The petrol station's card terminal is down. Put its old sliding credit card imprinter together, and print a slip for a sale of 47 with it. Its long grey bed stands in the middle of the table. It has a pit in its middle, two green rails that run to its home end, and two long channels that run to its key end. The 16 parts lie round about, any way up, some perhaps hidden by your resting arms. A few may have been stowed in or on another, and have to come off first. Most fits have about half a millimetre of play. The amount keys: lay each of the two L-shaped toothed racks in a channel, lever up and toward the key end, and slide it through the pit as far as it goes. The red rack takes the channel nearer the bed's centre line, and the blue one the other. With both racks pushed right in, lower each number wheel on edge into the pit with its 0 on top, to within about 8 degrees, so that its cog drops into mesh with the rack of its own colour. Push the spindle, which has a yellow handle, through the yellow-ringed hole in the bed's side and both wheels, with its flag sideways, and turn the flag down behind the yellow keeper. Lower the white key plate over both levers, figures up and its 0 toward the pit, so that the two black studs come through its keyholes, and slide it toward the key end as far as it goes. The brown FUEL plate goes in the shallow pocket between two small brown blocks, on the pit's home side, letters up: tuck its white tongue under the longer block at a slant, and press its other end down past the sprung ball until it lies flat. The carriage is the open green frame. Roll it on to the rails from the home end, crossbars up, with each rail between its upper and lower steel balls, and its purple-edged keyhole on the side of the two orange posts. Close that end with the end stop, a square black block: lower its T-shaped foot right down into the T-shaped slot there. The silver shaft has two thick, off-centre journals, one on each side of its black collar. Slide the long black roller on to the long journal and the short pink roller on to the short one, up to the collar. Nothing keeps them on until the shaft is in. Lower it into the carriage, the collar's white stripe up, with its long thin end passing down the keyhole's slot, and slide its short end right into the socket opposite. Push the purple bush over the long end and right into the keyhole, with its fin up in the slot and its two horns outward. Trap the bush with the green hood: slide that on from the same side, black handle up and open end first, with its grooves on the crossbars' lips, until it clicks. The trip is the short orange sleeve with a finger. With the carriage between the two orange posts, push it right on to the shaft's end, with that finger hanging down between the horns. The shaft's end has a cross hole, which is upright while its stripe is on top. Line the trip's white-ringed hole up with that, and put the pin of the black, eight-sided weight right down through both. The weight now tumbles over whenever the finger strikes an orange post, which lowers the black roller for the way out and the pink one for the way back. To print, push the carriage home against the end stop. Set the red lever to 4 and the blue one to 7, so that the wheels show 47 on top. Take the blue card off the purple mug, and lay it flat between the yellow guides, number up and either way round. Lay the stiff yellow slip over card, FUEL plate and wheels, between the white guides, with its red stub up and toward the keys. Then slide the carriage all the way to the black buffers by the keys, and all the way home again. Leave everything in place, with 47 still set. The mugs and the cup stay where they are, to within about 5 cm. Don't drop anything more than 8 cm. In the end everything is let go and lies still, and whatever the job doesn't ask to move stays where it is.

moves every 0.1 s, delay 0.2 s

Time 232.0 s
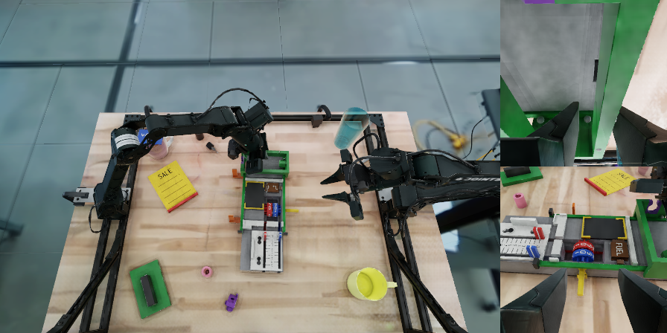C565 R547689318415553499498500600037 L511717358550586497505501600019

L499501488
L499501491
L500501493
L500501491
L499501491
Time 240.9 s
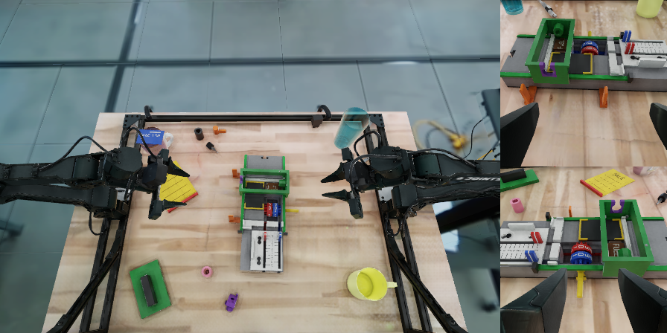C565 R546687320416555502506505600037 L454688318584554501501500400080

R494498519487517493500
R493498522486520492500
R493500525484523492500
R493501528484525492500
R493502530483527491500
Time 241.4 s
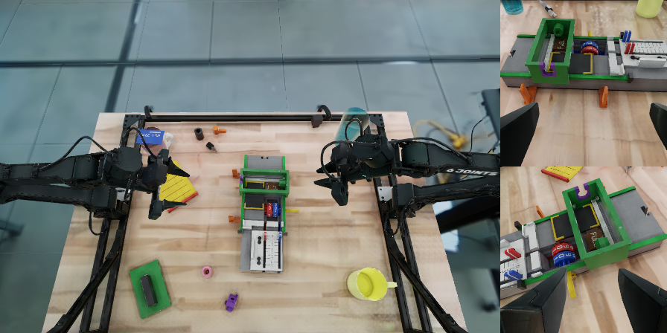C565 R543688330427568513538524589037 L454688318584554501501500400080

R493503533483529491500
R494504535483532492500
R495505537483533493500
R497507539483535493500
R498509540484536493500
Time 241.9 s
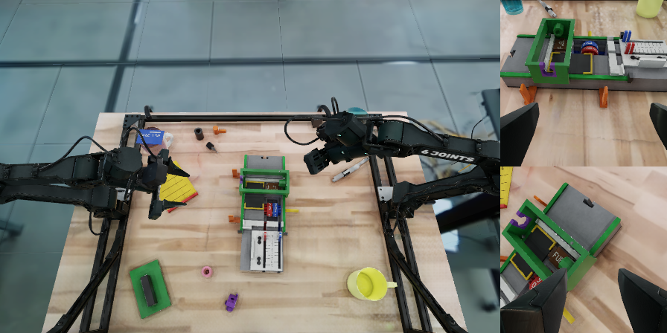C565 R540689346449582524580536548037 L454688318584554501501500400080

R500511541486536493500
R503513541487537493500
R505515542488538493500
R507516541489537493500
R510517539490537494500
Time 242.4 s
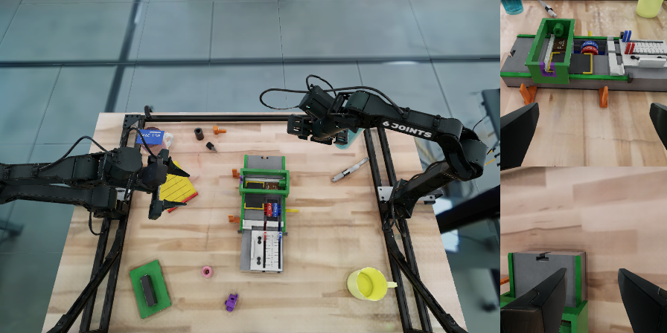C565 R541696367477594527594528481037 L454688318584554501501500400080

R512518538491536494500
R514519536493534493500
R515520533494532493500
R516520530495531494500
R517519528496529494500
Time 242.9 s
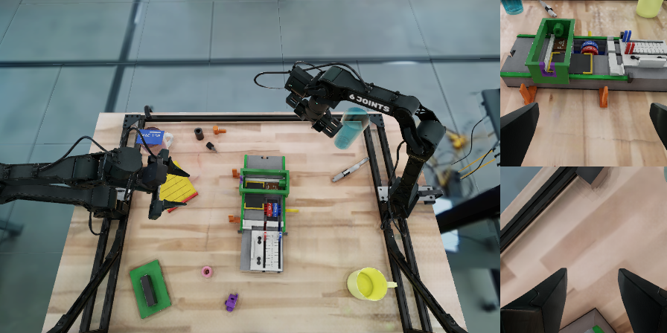C565 R547705385504598519567511427037 L454688318584554501501500400080

R517517525497526494500
R516516521498523494500
R514515518498520495500
R513513515499517496500
R511510511499513496500
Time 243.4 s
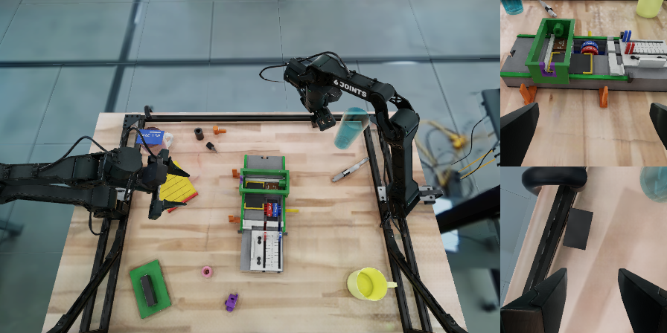C565 R555714397521597509530502405037 L454688318584554501501500400080

R508508507499510497500
R504504504500506498500
R502501503
hold
hold
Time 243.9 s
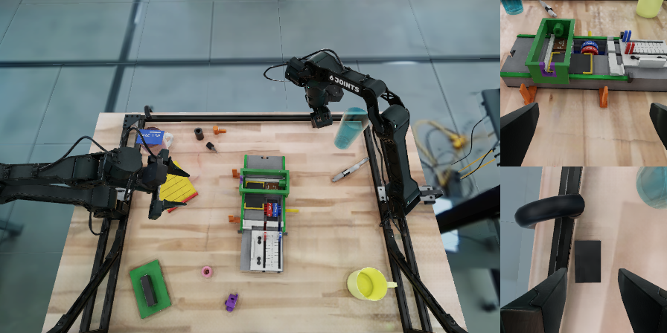C565 R559717401526596505515501401037 L454688318584554501501500400080

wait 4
R500504500500499500506
R501507501500499500506
R502509501
R501509501
R501508500499499499500
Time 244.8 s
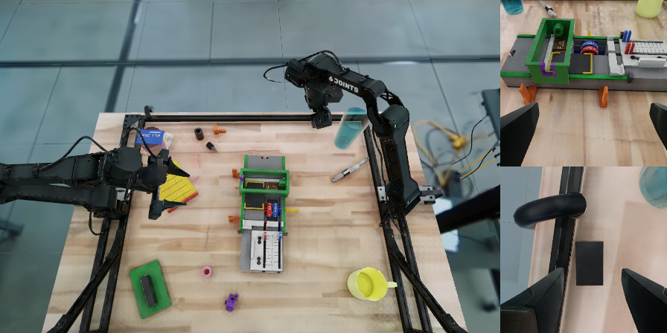C565 R559719401526596505516501401042 L454688318584554501501500400080

R500505500
R500504501
R501504501
R502506500
R502506500
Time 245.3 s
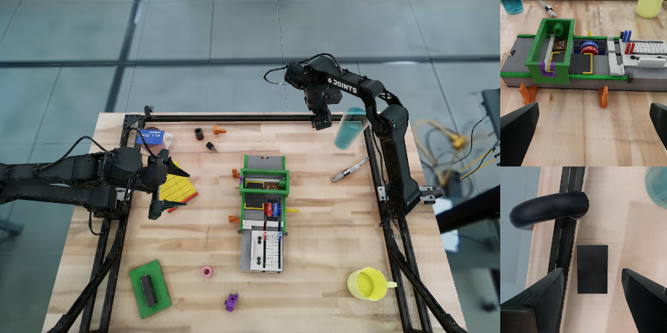C565 R559722401527596504517500401042 L454688318584554501501500400080

R502505500
R501504500
R501504500
R502504500
R501505500
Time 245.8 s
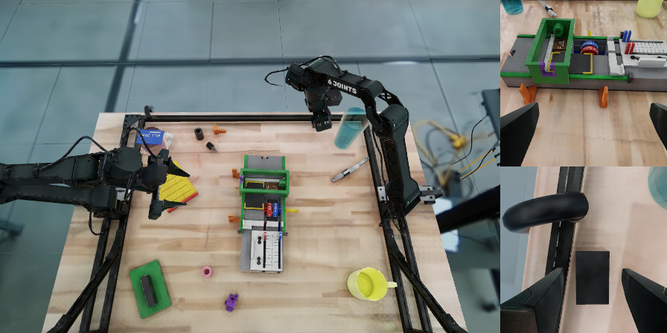C565 R560724401527596504516500401042 L454688318584554501501500400080

R501505500
R501504500
R501504500
R501505499
R501504499
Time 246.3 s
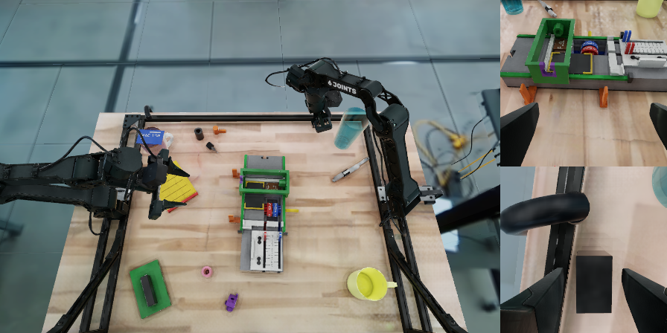C565 R560726401527596504516500401042 L454688318584554501501500400080

R501503499500500500460
R500501500500500500460
R500500500500500500472
R500499500500500500480
R500500500500500500479
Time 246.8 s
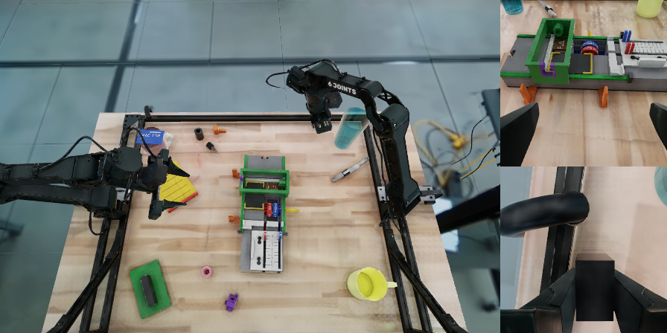C565 R561727401527596505516500401022 L454688318584554501501500400080

R500500499500500500479
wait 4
R500486500
R501473499
R501463499
R501462499
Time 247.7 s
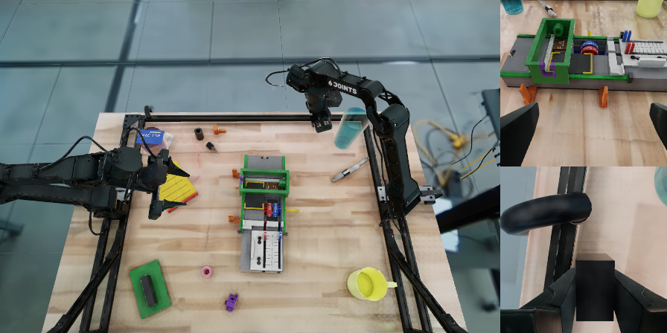C565 R561722401526596505516501401022 L454688318584554501501500400080

R500477500495478498490
R500492500489456497490
R500500500486445496490
R500500500486446496490
R499500500486446496490
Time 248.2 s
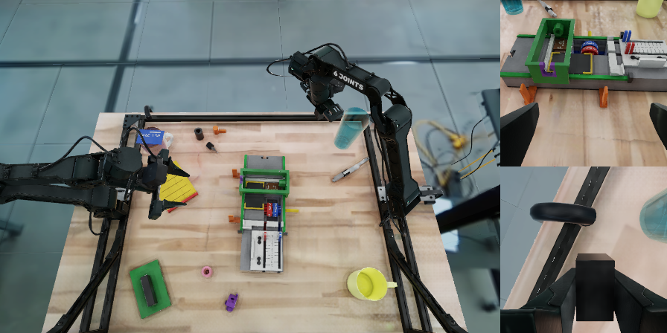C565 R561712401526596505560488421022 L454688318584554501501500400080

R500501500486445495490
R500500500486445496490
R500500500486446496490
R500500500486446496490
R500501500486446496490
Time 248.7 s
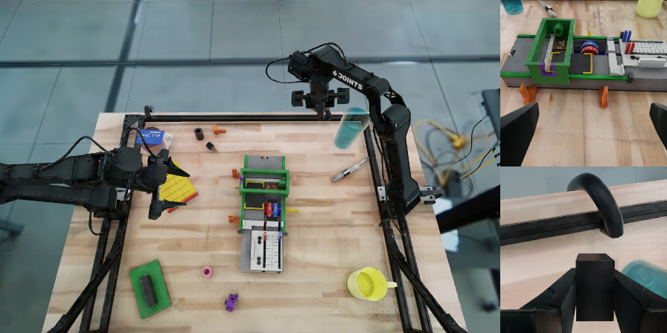C565 R561712402525597505596474507022 L454688318584554501501500400080

R499500500492467497490
R500500500497489499490
hold
hold
hold
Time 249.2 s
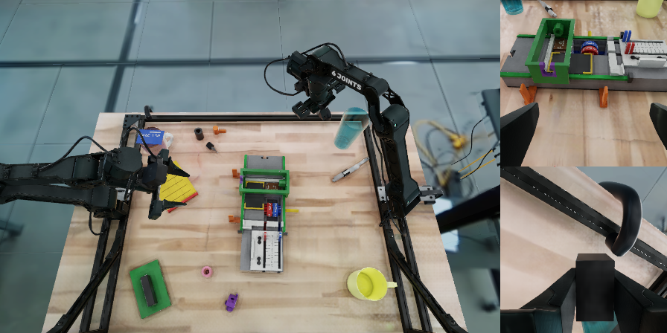C565 R561713402526597505581476553022 L454688318584554501501500400080

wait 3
R492501497500496502490
R470503487500486507490
R443504473499474513490
R422504458499463518490
R415502444499457520490
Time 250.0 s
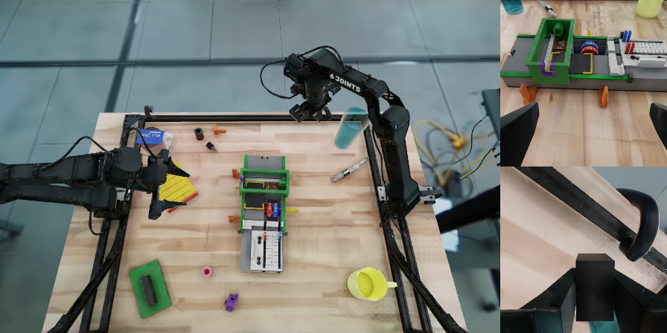C565 R550714397516598508572483567022 L454688318584554501501500400080

R417499433499455520490
R428496431499457519490
R446495439500465516490
R469496460500478511490
R488498483500491504490
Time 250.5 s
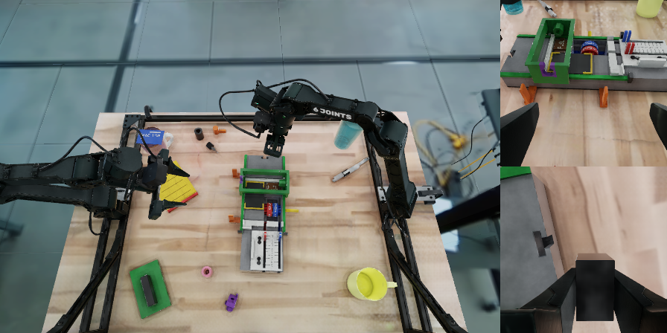C565 R512713366477597502511500599022 L454688318584554501501500400080

R498500498
hold
hold
hold
hold
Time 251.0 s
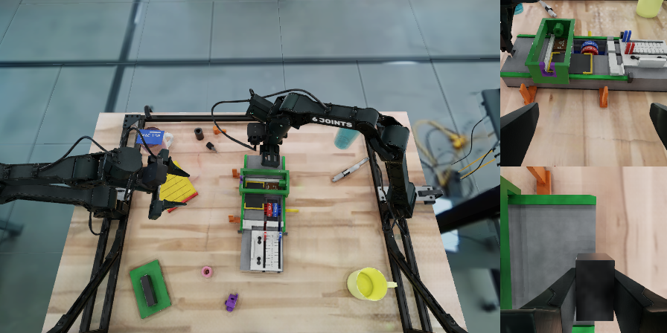C565 R509713362473596501504500600022 L454688318584554501501500400080

R500501500
R501503500
R501505499
R500504500
R500504500
R500502500
R501503500
R500503500
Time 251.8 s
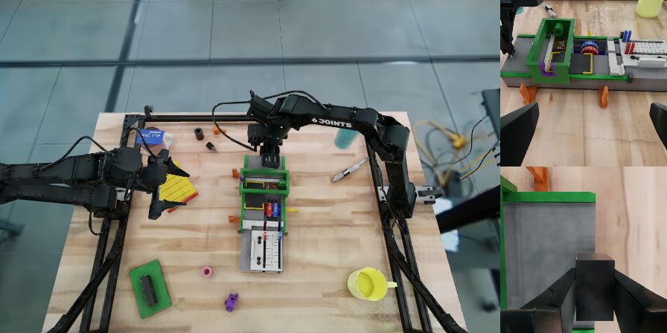C565 R509715362473596501504500600022 L454688318584554501501500400080

R500504500
R500504500
R500505500
R500505500
R500504500
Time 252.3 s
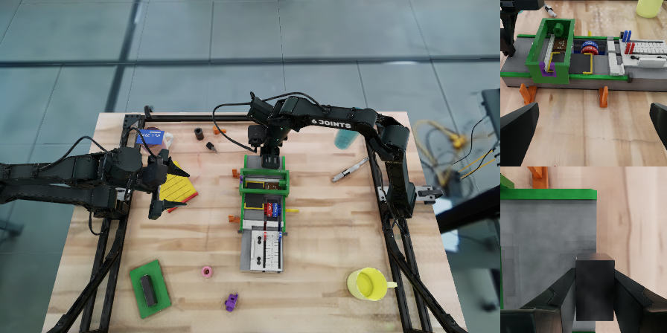C565 R509716362473596501504500600022 L454688318584554501501500400080

R500504500
R500504500
R500505500
R500505500
R500505500
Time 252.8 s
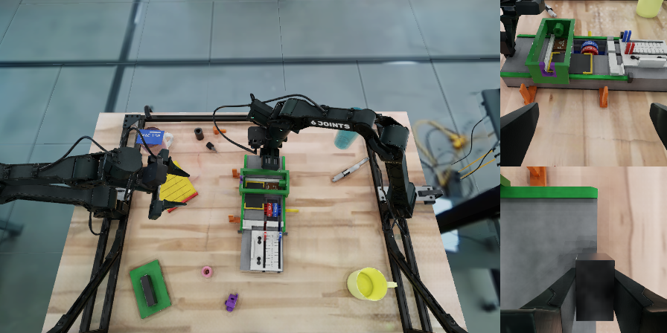C565 R509718362473596501504500600022 L454688318584554501501500400080

R500505500
R500504500
R500504500
R500505500
R500504500
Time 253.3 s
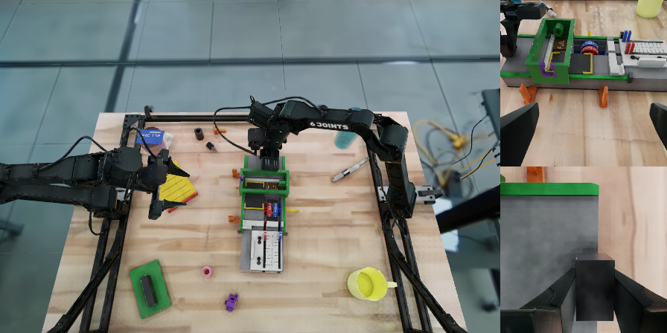C565 R509721362473596501504500600022 L454688318584554501501500400080

R500502500
hold
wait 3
R500501500500500500514
R500500500500500500510
R500501500500500500508
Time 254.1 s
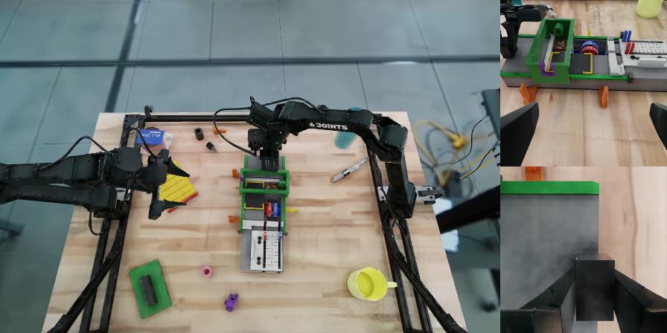C565 R509721362473596501504500600022 L454688318584554501501500400080

hold
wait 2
R503489500
R507480500
R505480500500500501540
R504486500500500500540
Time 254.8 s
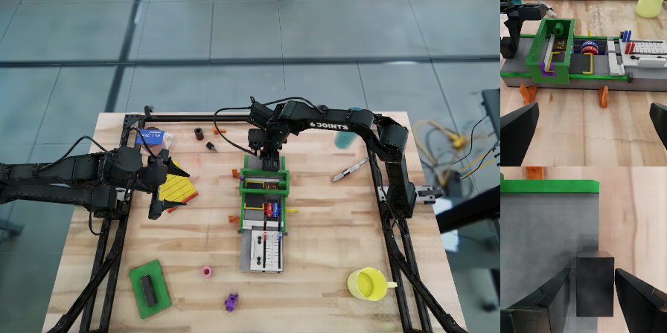C565 R510718362473596501504500600032 L454688318584554501501500400080

R502493500500500500538
R500497499500500500518
R499499500500500500507
hold
hold
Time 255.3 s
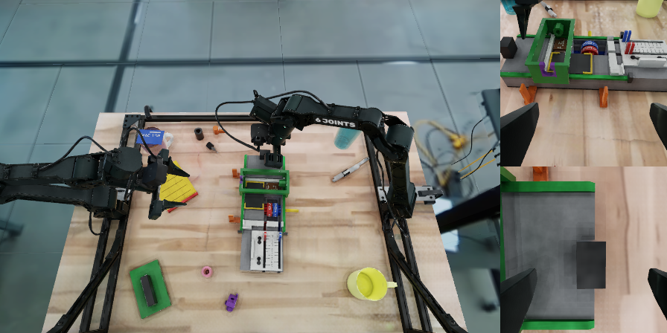C565 R511714362473596501505500600081 L454688318584554501501500400080

hold
R500500500493522501500
R500500500486544502500
R500500500482557502460
R500500500483556501460
R500500500483555501472
